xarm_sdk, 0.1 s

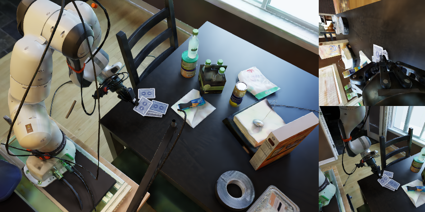R 391 -111 73, 9 -80 -60, -6 59 -80, 3. Camera -122 -636 1171, 44 33 -84, 60 -80 0
arm.set_servo_cartesian([390.7, -110.5, 73.3, -126.7, 0.5, -173.8])
arm.set_gripper_position(29)

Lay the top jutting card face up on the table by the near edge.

arm.set_servo_cartesian([370.3, -113.4, 102.7, -125.1, 0.1, -173.1])
arm.set_gripper_position(0)
